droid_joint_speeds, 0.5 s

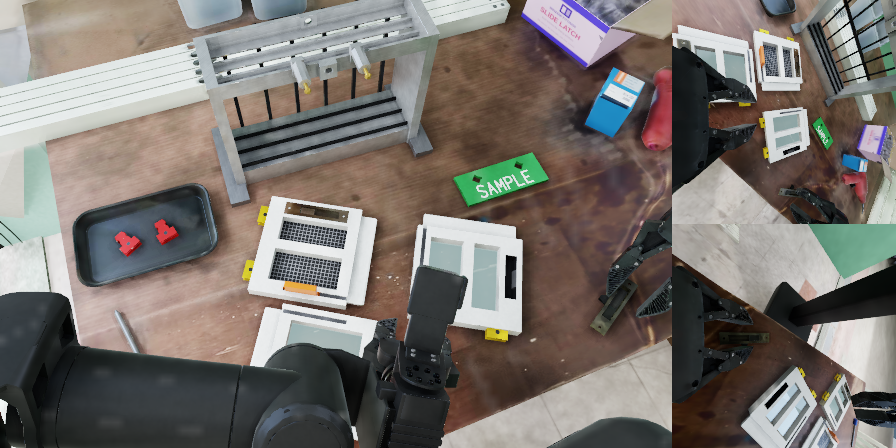R joints -50 -76 88 -56 -26 -63 76, 254 -435 33, -29 54 -79, 88 48 0, 43. L joints -82 21 -110 -132 120 4 77, 293 -101 114, 47 -33 -82, -58 -82 0, 43. Camera 155 50 783, 42 -15 -89, -34 -94 0

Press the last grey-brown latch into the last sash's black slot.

[0.02, 0.01, 0.00, -0.01, 0.05, 0.00, -0.07, 1.00, 0.00, 0.00, 0.00, 0.00, 0.00, 0.00, 0.00, 0.59]
